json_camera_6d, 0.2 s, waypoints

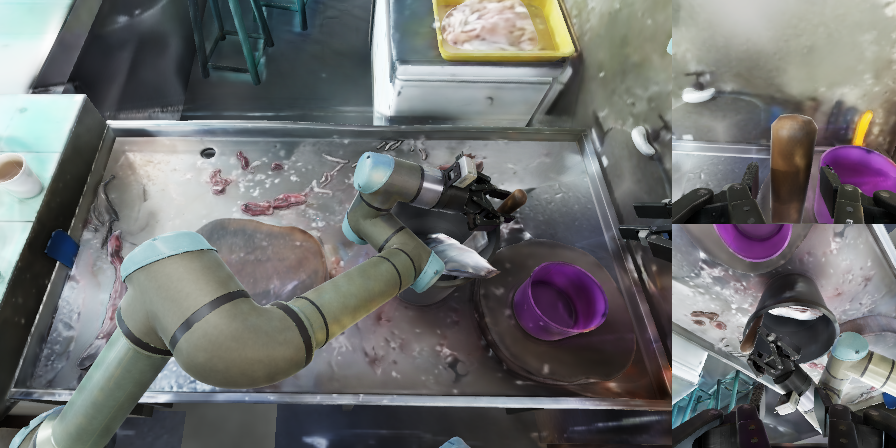R 406 -3 553, -45 -4 89, -70 63 -33, 43. L 346 -34 837, 94 19 29, -2 86 -51, 53. Camera 1015, 0 -47 -88
{"right": {"position": [0.406, -0.003, 0.553], "rotation": [0.547, 0.777, 0.312, -0.703, 0.629, -0.333], "gripper": 0.043}, "left": {"position": [0.346, -0.034, 0.837], "rotation": [0.349, -0.468, -0.812, -0.020, 0.862, -0.506], "gripper": 0.053}}

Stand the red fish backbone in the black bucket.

{"right": {"position": [0.406, -0.003, 0.553], "rotation": [0.547, 0.777, 0.312, -0.703, 0.629, -0.333], "gripper": 0.044}, "left": {"position": [0.331, -0.039, 0.828], "rotation": [0.352, -0.468, -0.811, -0.022, 0.862, -0.507], "gripper": 0.053}}
